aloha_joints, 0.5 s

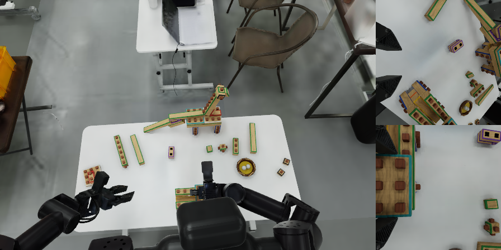R joints -22 -33 60 -116 -106 26 -86, 297 -47 168, 24 1 -97, -1 -100 -2, 95. L joints -51 97 -93 -119 68 10 -18, 307 301 234, 33 -57 -75, -64 -72 26, 41. Camera 7 38 1464, 45 -2 -89, -7 -100 -1
[-0.884, 1.689, -1.617, -2.072, 1.194, 0.167, -0.319, 0.40, -0.386, -0.577, 1.052, -2.031, -1.858, 0.454, -1.498, 0.92]

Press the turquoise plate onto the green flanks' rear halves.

[-0.884, 1.689, -1.617, -2.072, 1.194, 0.167, -0.319, 0.41, -0.401, -0.579, 1.097, -1.987, -1.825, 0.429, -1.445, 0.52]
